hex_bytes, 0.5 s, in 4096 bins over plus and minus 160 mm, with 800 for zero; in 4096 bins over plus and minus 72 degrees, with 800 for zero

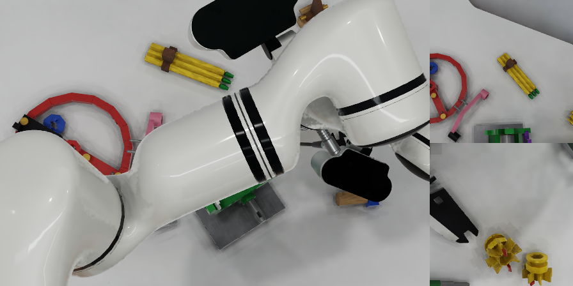R 146 865 338, -21 83 52, -90 -37 24, 7. L 43 678 233, -17 94 28, 85 0 53, 14. Camera 935, 0 96 27, 100 0 0

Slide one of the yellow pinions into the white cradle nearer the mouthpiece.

8227FD8F5800800800E0F800800800800800800C64
